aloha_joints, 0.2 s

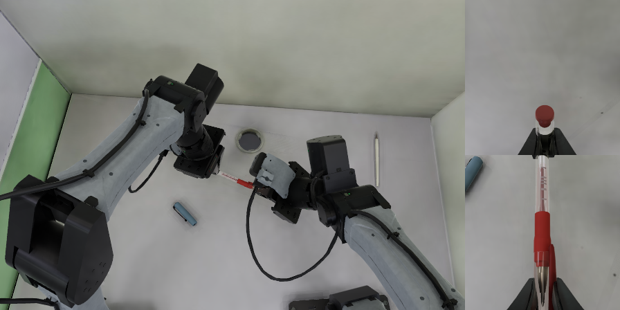R joints 9 71 34 -23 -35 -45, 251 -93 86, 31 62 -72, 90 -45 0, 12. L joints -29 113 91 -68 16 -92, 301 6 93, -14 -24 -96, 89 -46 -1, 8. Camera 63 -19 765, 37 -2 -93, -7 -100 0
[-0.513, 1.980, 1.588, -1.183, 0.282, -1.612, 0.09, 0.160, 1.239, 0.586, -0.403, -0.604, -0.781, 0.12]

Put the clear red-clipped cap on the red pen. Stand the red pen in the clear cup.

[-0.528, 1.981, 1.597, -1.186, 0.305, -1.634, 0.00, 0.178, 1.246, 0.595, -0.380, -0.601, -0.750, 0.00]
